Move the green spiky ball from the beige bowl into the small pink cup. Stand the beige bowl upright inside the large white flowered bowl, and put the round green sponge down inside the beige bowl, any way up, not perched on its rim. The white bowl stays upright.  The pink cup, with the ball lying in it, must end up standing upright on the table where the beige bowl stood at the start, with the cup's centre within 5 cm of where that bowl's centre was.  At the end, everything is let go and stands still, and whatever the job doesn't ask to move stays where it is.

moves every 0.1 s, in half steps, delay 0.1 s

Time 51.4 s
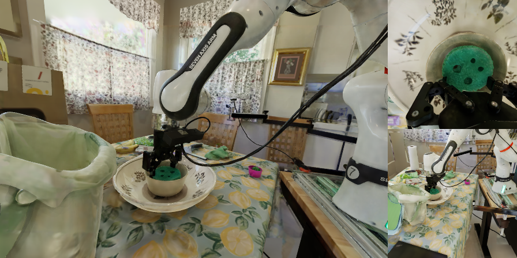C512 R481571372500600499433500425081e568430345

R504502501
R504502501
R504500501
hold
R503500500501500498514
R503500500501500498507
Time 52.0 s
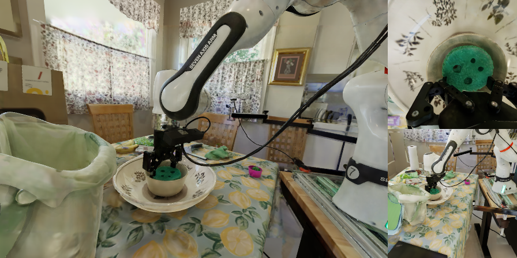C512 R482571372501600500433500425081e568430345

R502500501500500500507
hold
hold
hold
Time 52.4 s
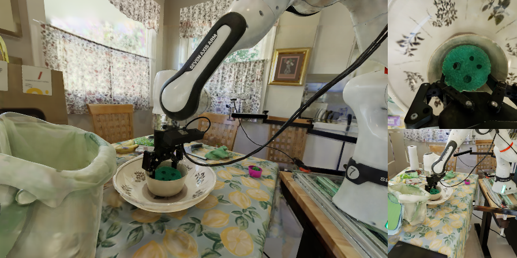C512 R482571372501600500433500425088e568430345

hold
hold
hold
hold
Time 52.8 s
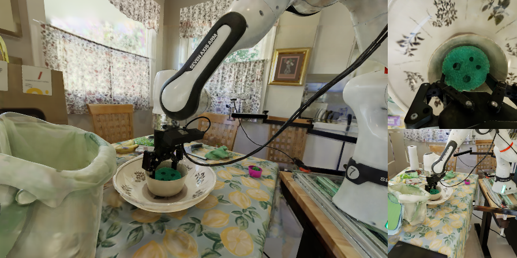C512 R482571372501600500433500425088e568430345

hold
hold
hold
hold
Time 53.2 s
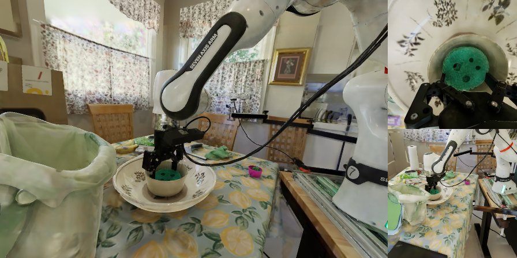C512 R482571372501600500433500425088e568430345

hold
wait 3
R503474492
R506446485
R541422490
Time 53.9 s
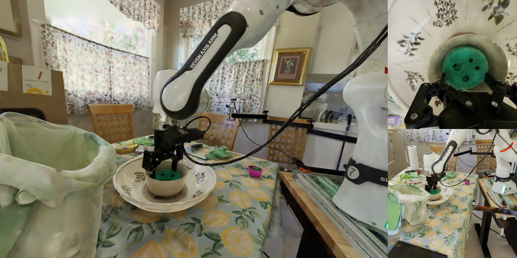C512 R482569372500600500433500425088e570428345

R577406498
R606424514
R616444523
R617464529
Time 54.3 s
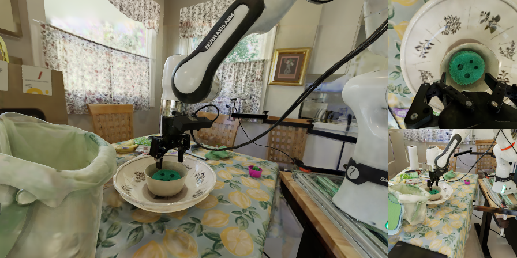C512 R491558373499600499433499426088e579420345

R587480522
R579490527
R576496532
R583498539504496501500
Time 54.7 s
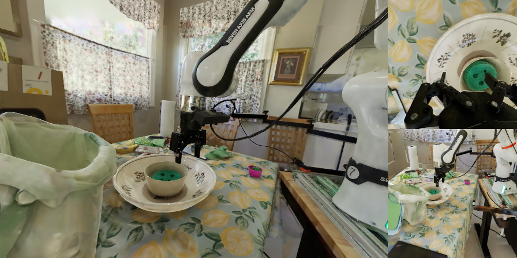C512 R505556376501600498432499427088e588414347

R565498533504496501500
R567496537503496502500
R568496539503494502500
R578500545503494502500
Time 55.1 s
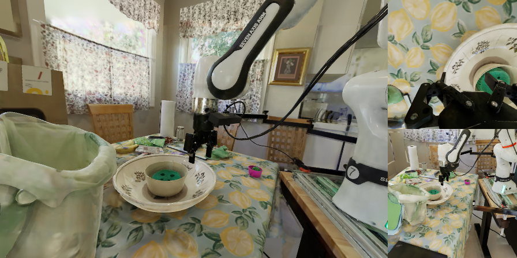C512 R514557380502600498432500427088e592411349

R561498538503496502500
R564498538502496504500
R567498540502496504500
R576500544503494502500
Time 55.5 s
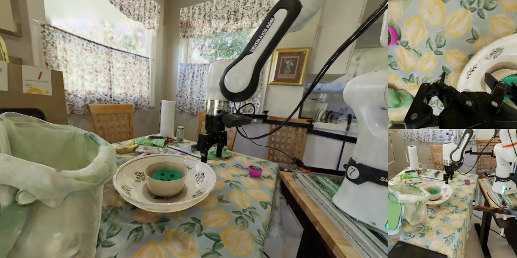C512 R525557385502600498432500427088e598409351

R561498538503494502500
R563498540503494502500
R564498541505496503500
R574500548505496503500
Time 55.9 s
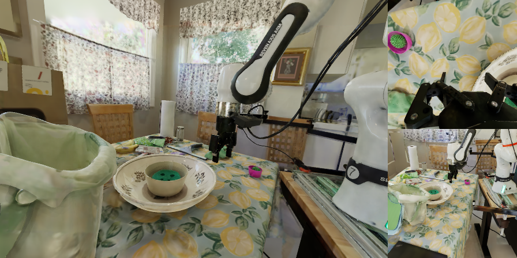C512 R537559391502600498432500427088e603407353

R558498539503496502500
R560498540502496504500
R563498542502496504500
R575500550503494502500
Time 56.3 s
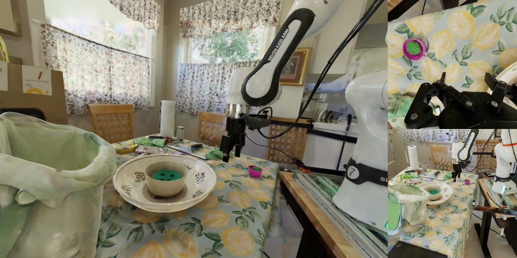C512 R548560395502600498432500427088e608406355

R558500543503496502500
R560500543505496503500
R562504544505496503500
R573508549505494503500
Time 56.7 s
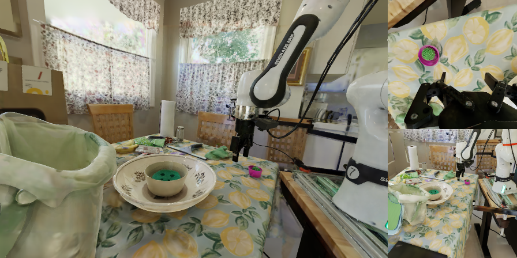C512 R558561400502600498432500427088e612405357

R558504543503496502500
R556508545503496502500
R552510544503496502500
R550512543503496502500
